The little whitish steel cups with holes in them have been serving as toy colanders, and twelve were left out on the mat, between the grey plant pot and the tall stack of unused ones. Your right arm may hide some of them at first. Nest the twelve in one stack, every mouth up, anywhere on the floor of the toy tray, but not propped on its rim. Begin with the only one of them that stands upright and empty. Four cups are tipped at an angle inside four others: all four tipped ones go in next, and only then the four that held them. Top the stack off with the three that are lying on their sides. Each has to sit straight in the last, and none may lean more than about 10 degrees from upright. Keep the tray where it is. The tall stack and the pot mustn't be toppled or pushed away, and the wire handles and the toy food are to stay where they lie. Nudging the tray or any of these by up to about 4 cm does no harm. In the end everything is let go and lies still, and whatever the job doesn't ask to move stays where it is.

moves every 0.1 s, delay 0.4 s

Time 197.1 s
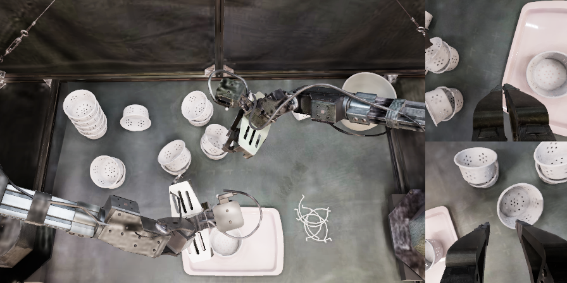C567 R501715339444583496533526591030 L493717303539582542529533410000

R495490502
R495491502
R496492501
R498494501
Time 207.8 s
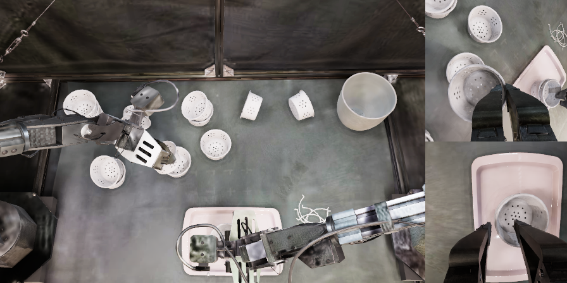C567 R502724280469595508501492600026 L473708326560579508567455441001

R522488538502501497500 L500494490510504504500
R516491527 L501495494507503502500
R513492528501501498500 L503495494507502502500
R513491533501500498500 L504494492507501502500
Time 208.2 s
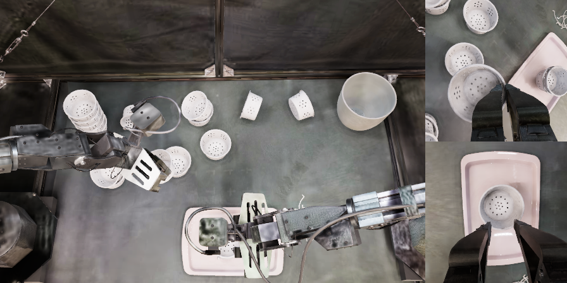C567 R506716288469595508500491600026 L471707319555582515567468433001

R514491540502501497500 L506493489508502503500
R510493531 L508492493506503501500
R507493530501501498500 L509493494506502501500
R504493534501500498500 L510495493507501502500
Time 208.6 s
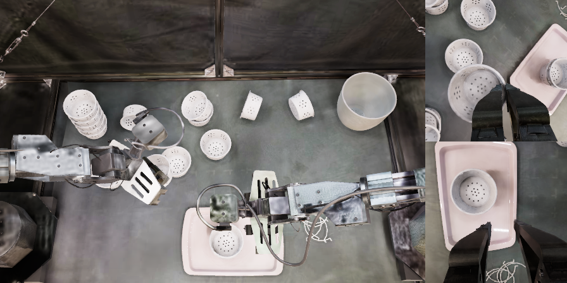C567 R512713298472595510500489599026 L470707316551584520566477429001

R503491541501500498500 L511496489508502503500
R497489545502501498500 L513496488509503504500
R492491545502501498500 L514496490509503504500
R490494538 L513496492508502503500
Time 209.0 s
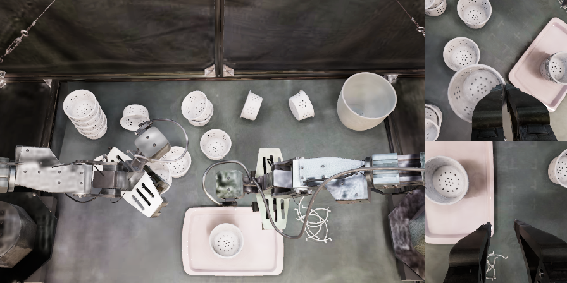C567 R516712309476596512499487599026 L471706312548584525565485426001

R486494538501501498500 L514497492507502503500
R482494538502501498500 L515497492508502503500
R484496531 L514497492506501502500
R480496531502500498500 L515497492507501503500
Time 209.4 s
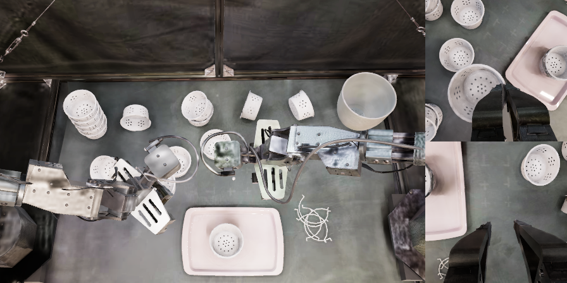C567 R515709323479597514499485599026 L473706307544584531563496422001

R476495533502500497500 L516497492508502503500
R481495525 L514497495506501502500
R480496524 L514497495506501502500
R475495526502500499500 L516497495507501502500
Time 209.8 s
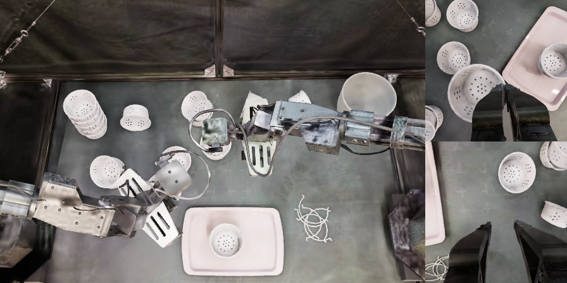C567 R511709334482597516499484599026 L476706304540584536561505421001

R472496528 L518498492508502502500
R472496527502500498500 L518498492508502502500
R472496524502500498500 L517499493507501502500
R472496522 L518498494507501502500
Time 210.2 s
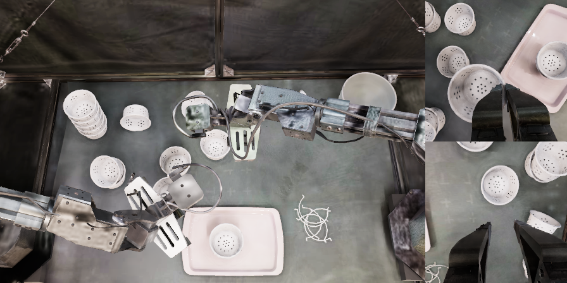C567 R504708342485597517498482598026 L479707301537583542558514420001

R474496519502500499500 L517499494506501501500
R475495518 L516499494505501501500
R476496516 L515501494504500500500
R477496515502500501500 L515501495503500500500
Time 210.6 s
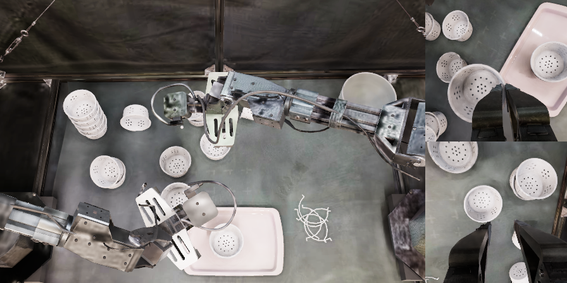C567 R494709350488597519497481598026 L483708298534581547554524420001

R479497514 L513502495
R482497512 L510502496
R487496509 L508500497
R491496507 L507499498501499497500
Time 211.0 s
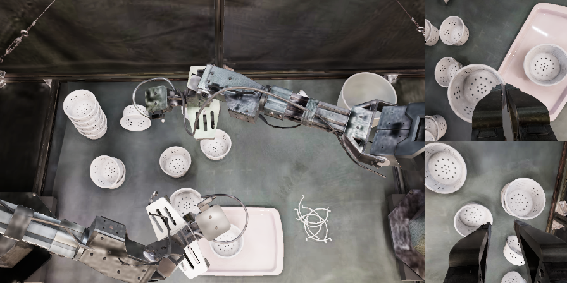C567 R486711354490597520496479598026 L487710296532580551552530420001

R492497506 L506499499501499497500
R494498506 L506499498
R495496506 L505499499
R497496505 L505500499
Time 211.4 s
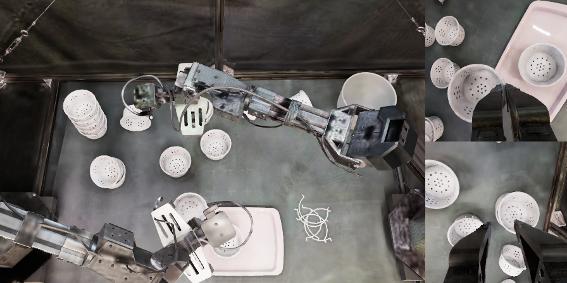C567 R481713357491597521496479598026 L488712294531580552551532420001

R499497505 L505501499
R500499506 L504501499
R501498505 L504500499
R501494504 L504499500
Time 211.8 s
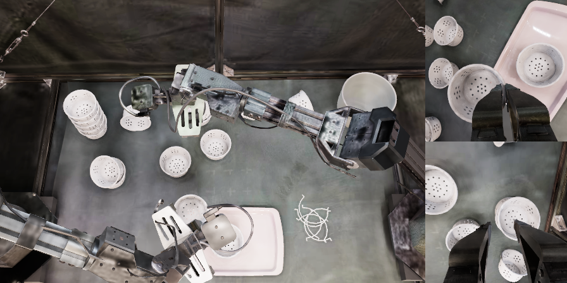C567 R480715358491597521496479598026 L488713294532579552551532420001

R501492503 L504498501
R500491504 L504498501
R500490504 L504498501
R500489504 L504498501
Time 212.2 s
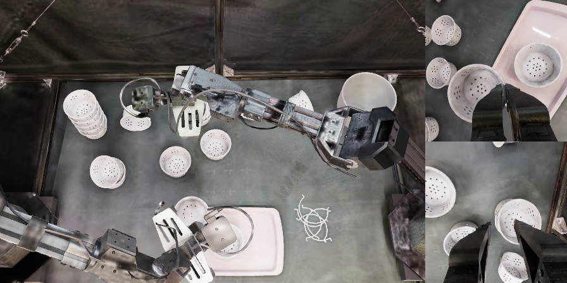C567 R479717358490597521496478598026 L489714293532579552551532420001

R499490503 L503497501
R499490502 L503497500
R499491501 L503497500
R499493500 L502498500
